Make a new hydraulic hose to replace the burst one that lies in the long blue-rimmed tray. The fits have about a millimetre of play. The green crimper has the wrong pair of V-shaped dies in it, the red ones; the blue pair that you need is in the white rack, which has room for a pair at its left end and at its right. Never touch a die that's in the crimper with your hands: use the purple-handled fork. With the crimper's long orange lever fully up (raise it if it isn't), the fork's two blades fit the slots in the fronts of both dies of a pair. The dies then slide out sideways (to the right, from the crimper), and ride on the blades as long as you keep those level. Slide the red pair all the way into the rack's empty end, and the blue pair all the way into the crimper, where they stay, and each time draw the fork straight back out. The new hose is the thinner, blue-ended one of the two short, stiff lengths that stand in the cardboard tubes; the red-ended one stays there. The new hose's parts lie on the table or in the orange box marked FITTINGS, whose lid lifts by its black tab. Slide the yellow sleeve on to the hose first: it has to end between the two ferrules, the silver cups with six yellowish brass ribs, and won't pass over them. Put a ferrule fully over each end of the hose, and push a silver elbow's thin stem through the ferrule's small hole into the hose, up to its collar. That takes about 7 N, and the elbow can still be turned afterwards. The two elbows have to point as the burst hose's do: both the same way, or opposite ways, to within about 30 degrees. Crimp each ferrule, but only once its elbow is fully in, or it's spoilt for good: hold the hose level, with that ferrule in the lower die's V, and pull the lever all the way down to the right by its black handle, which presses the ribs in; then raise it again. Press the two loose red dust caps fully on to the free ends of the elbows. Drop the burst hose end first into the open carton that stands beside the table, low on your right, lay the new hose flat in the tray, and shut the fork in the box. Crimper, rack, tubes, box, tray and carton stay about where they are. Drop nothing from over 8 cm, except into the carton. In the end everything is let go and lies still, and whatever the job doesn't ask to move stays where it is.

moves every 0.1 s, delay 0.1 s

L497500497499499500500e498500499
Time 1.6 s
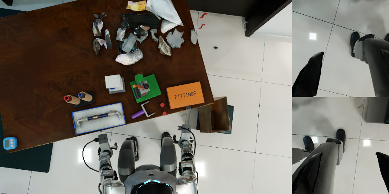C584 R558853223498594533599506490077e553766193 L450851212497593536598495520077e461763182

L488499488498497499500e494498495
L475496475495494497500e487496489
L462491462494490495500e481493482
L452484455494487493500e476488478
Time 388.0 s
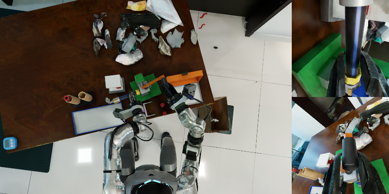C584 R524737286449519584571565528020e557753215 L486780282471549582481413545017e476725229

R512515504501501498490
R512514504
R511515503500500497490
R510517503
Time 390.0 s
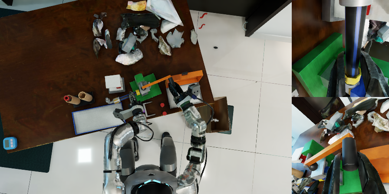C584 R533756290451519585575559530020e562757208 L486781282471549582481413546017e476725229

R500509498
R500509498498500499490
R500509498
R500509498
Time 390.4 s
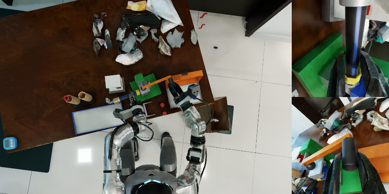C584 R533758290452519586575559530020e562757208 L486781282471549582482413546017e476725229

R500508498
R500507499
R500507499
R500507498
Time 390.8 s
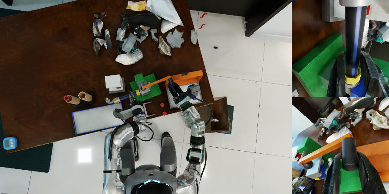C584 R534760290452520585576559529020e562757207 L486781282471549582482413546017e476725229

R500505498
R500506499499499499490
R501507499
R501508499
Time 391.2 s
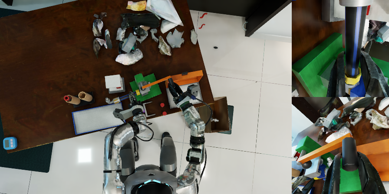C584 R533760290451519585575558530020e562757207 L486781282471549582482413546017e476725229

R501507498
R501507498
R501507498
R501507498
R501507498
R501507498
R501507498
R501507498
R501507498
R501507498
R501507498
R501507498
R501507498
R500501498497500499490
R499495498497499499490
R498489498497498500490
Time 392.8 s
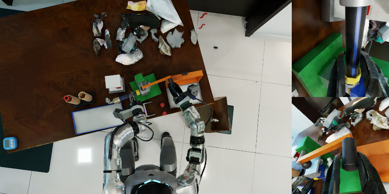C584 R533760290452519585576558530020e562757207 L486781282471549582482413546017e476725229

R497485498497498501490
R496481498498498502490
R496475498500497502490
R496473499501497502490
